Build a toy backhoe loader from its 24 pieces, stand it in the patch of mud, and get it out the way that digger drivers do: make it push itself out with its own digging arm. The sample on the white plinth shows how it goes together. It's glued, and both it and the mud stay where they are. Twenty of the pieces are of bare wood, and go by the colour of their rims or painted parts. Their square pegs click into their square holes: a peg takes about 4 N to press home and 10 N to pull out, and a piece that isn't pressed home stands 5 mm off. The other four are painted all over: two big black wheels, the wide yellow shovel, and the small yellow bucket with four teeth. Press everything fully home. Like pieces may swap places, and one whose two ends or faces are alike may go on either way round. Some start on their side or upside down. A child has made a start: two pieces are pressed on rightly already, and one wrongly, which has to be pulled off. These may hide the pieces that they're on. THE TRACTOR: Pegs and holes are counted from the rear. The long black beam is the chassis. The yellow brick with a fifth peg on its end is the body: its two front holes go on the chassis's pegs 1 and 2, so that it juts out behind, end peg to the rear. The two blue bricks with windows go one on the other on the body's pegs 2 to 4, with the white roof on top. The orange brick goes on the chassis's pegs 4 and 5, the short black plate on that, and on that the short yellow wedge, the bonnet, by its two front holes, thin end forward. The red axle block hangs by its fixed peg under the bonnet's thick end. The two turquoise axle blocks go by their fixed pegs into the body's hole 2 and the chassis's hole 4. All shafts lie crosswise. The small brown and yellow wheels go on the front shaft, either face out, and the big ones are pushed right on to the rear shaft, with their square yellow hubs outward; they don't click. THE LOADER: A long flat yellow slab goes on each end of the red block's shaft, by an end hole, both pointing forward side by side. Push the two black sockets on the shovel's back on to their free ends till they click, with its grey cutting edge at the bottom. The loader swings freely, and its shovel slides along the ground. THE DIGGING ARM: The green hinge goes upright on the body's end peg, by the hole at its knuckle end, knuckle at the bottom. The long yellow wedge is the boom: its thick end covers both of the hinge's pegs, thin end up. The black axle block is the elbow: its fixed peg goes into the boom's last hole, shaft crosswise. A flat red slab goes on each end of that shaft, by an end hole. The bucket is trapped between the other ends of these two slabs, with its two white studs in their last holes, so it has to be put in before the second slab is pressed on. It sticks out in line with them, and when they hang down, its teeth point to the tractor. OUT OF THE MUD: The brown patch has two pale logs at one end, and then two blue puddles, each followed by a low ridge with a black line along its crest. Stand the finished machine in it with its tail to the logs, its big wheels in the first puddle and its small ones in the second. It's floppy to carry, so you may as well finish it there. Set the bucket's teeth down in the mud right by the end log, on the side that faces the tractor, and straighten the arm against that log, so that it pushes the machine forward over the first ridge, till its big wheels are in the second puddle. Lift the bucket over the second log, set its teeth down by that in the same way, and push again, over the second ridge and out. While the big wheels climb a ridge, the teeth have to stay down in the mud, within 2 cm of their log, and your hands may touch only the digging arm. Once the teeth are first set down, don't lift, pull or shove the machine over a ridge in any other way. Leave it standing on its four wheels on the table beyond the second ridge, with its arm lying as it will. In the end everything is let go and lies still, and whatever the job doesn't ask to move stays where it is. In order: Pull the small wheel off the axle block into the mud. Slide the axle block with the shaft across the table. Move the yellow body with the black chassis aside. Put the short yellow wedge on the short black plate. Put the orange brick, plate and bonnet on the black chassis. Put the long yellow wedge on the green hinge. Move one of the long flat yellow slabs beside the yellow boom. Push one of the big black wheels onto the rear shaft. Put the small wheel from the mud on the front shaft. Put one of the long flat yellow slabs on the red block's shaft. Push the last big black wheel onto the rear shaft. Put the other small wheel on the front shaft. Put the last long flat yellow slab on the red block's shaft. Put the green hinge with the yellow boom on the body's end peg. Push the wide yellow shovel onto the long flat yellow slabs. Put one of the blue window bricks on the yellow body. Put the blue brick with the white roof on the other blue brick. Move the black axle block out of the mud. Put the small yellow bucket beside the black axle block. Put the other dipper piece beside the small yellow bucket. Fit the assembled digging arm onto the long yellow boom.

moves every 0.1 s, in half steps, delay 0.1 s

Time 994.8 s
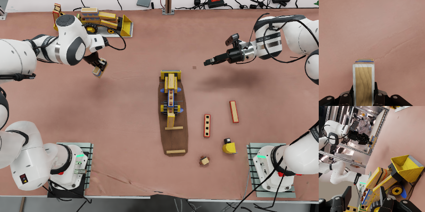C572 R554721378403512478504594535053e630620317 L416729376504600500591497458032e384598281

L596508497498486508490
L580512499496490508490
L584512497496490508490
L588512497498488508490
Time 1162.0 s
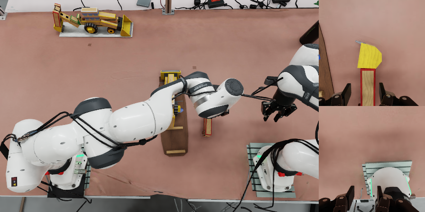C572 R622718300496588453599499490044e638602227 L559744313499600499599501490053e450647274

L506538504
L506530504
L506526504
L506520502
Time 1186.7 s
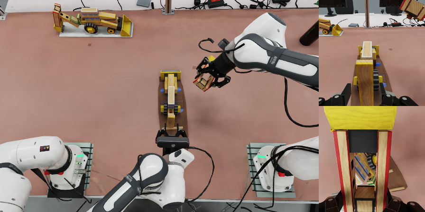C572 R542697338451585481577532445068e634596257 L509720296503549587600500497053e406640194

L494504504
L496508512494498500500
L498514524492498498500
L500520532492498498500
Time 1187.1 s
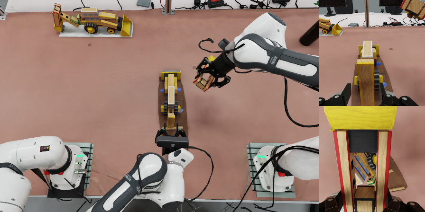C572 R542697338451585481577532445068e634596257 L508720297503549587600501496053e406640194

L502522536492498498500
L502524534494498500500
L502524526494498500500
L504524520
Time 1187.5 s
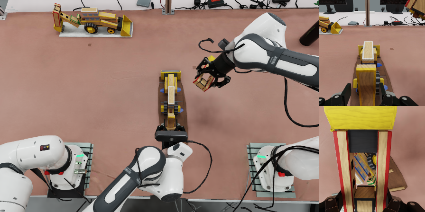C572 R542697338451585481577532445068e634596257 L508722302503551586600499497053e409640195

L504520514
L504520512
L504518512
L504518512
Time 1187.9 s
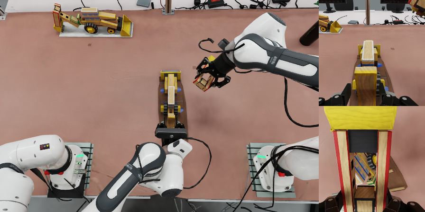C572 R542697338451585481577532445068e634596257 L508724305503551586600499497053e411641196

L504516510
L504514508
L504512504
L504510502
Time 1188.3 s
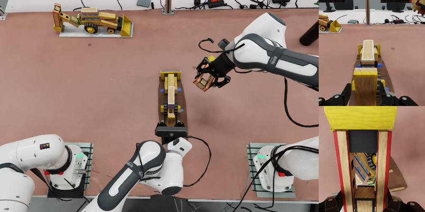C572 R542697338451585481577532445068e634596257 L508725306503552586600499497053e412641197

L502510500
L502510500
L504508500
L504506500
L504502500
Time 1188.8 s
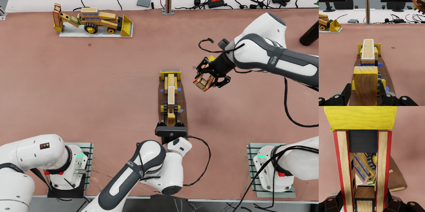C572 R542697338451585481577532445068e634596257 L508726306503552585600499497053e412641197

L504500498
L504500496
L504500496
L502500496
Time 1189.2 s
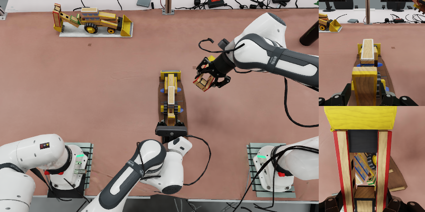C572 R542697338451585481577532445068e634596257 L508726307503552585600499497053e413641197

hold
hold
L496502498
L496502498
L496502498498498502460
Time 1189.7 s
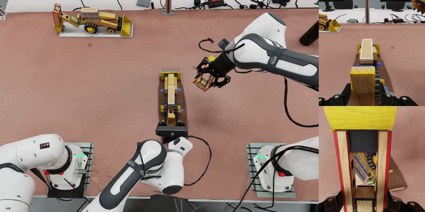C572 R542697338451585481577532445068e634596257 L509726306503552585600499497053e413641197

L496500498498498502460
L496500498500498502460
L498500498500500500463
L498500500500500500468
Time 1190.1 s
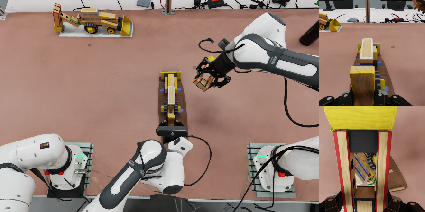C572 R542697338451585481577532445068e634596257 L509726306502552585600499498032e413641198

L498500500500500500468
L498500500500500500468
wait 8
L498500498504500500490
L498500496506500500490
L498500492512500500490
L498500488516500500490
L498500488520500500490
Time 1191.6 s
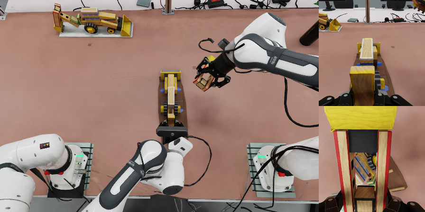C572 R542697338451585481577532445068e634596257 L509726306502552585600499497032e413641197

L498500492522500500490
L498500500520500498490
L498498508518498498490
L498496512518498498490
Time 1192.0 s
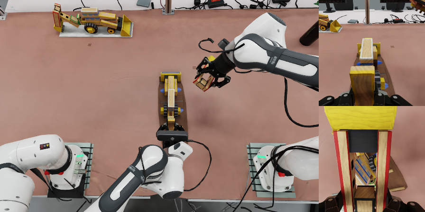C572 R542697338451585481577532445068e634596257 L509727303503551586600500497032e412642196

L498496512516498498490
L498496512516498498490
L498496512514500500490
L498494512512500500490
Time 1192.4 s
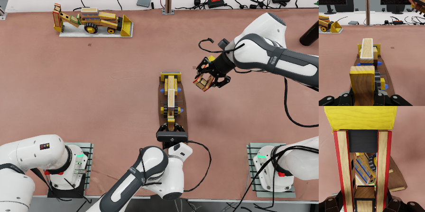C572 R542697338451585481577532445068e634596257 L508727303502549587600499498032e412644195

L500494512510500500490
L500494508506500500490
L500496504
hold
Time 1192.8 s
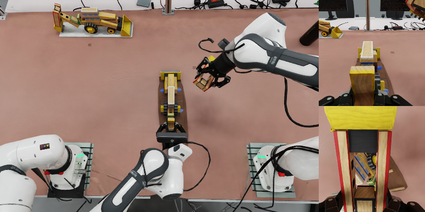C572 R542697338451585481577532445068e634596257 L508726304503544590600499497032e412648193

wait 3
R498500498502494502490
R496500498502488504490
R492502496504478506490
R488504496506468510490
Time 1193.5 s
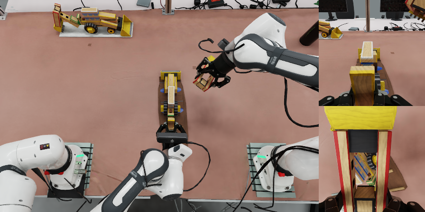C572 R542697338451585481578533446068e634596257 L508726304503543590600499497032e411648193

R484506494506456512490
R478508494504448516490
R474508498504444518490
R470506502504442520490
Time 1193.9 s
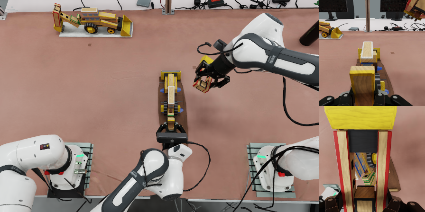C572 R541698336452585477584538461068e634596258 L508726304503543590600499497032e411648193

R468508502504442522490
R468506502504442522490
R468506502504442524490
R470506502504444524490
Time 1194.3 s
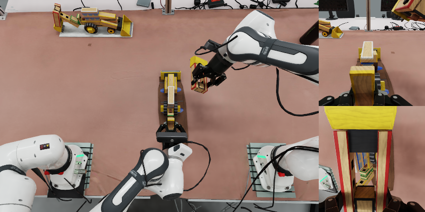C572 R538699335452582468588546486068e631596265 L508726304502544590600499498032e412647193

R470506500504444526490
R472506500504444526490
R472506500504444528490
R472506500504444530490
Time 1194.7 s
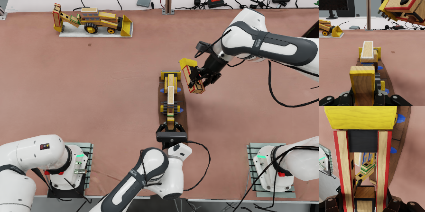C572 R535700334454578459583555511068e628597272 L508726304502545589600499498032e412647194

R474506502504446530490
R474506502502446530490
R474506500502446532490
R474508500502446532490
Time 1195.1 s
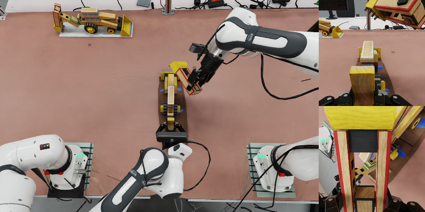C572 R532701332456573449567565536068e625599279 L508726304502545589600499498032e412647194

R474510500502446534490
R474510500504448534490
R476510500504448534490
R476510498504448534490
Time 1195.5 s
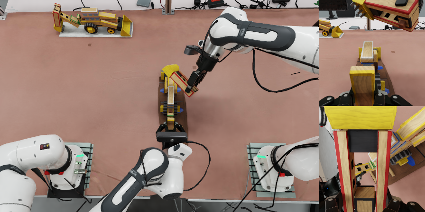C572 R529702331458569441548572550068e622601285 L508726304502545589600500498032e412647194

R478510498502448536490
R480510498502448536490
R482512500502448536490
R484512502502448538490
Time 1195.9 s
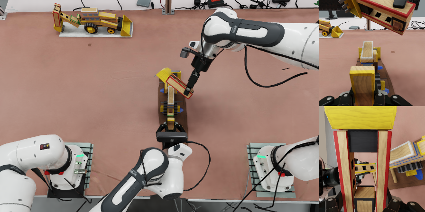C572 R525703328461563433519577561068e619605292 L508726304502545589600500498032e412647194

R484512502500450538490e463542558
R486512502500450540490e465544556
R486514502500452540490
R484514500500452542490
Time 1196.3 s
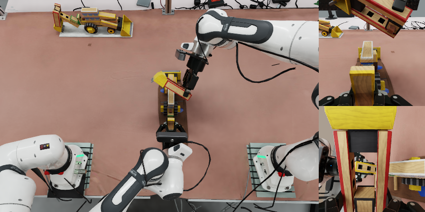C572 R522704327465558427494577564068e616609297 L508726304502545589600500498032e412647194

R486516500500454542490
R486516498500454542490
R486516498498454542490
R486514498498454544490
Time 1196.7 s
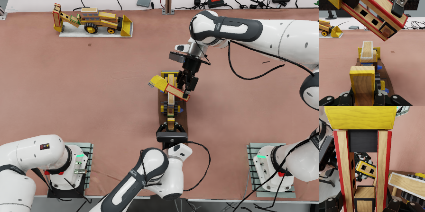C572 R519705326469553421466572561068e612613303 L508726304502545589600500498032e412647194

R486514498496454544490
R486514500496456546490
R486514500494456546490
R488514500494458548490
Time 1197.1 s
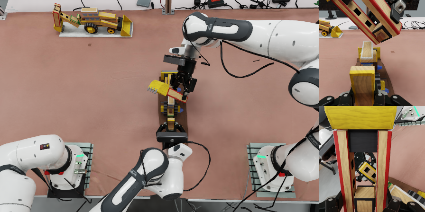C572 R516707323476547415438560550068e608620309 L508726304502545589600500498032e412647194

R488514502494460548490
R490514502492460548490
R490514502492460548490
R490512502490460550490
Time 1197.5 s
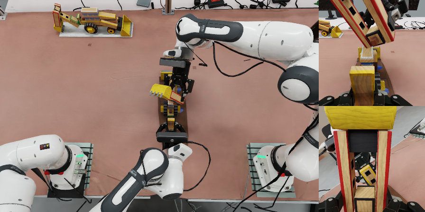C572 R513708321483541411418544536068e605627314 L508726304502545589600500498032e412647194

R490514502488462550490
R490514502488464550490
R492516502488466548490
R492514502488468548490
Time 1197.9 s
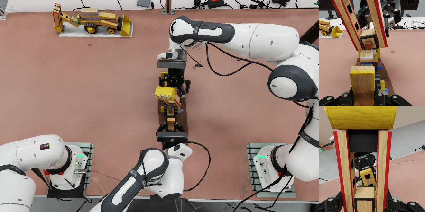C572 R510709319489536407406527522068e602633318 L508726304502545589600500498032e412647194

R496514498488472540490
R498512494490476534490
R502512496492482524490
R506510494494486516490
